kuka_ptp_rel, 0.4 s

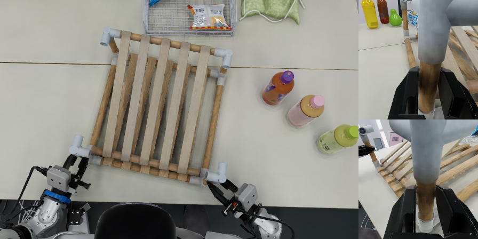R joints 33 -38 1 -16 42 -19 52, 153 -138 86, 66 74 -7, 72 -66 -21, 19. L joints 9 80 -53 -11 -41 -59 21, 222 194 91, 92 -37 -9, -37 -93 -2, 18. Camera 75 -54 947, 26 0 -96, 1 -100 0

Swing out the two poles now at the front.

R: PTP_REL {A1 -1.52, A2 -0.73, A3 -0.94, A4 1.18, A5 2.92, A6 2.27, A7 -1.13}
R: GRIP(7.4)
L: PTP_REL {A1 2.41, A2 -0.35, A3 0.25, A4 -2.08, A5 5.22, A6 0.62, A7 3.76}
L: GRIP(4.7)
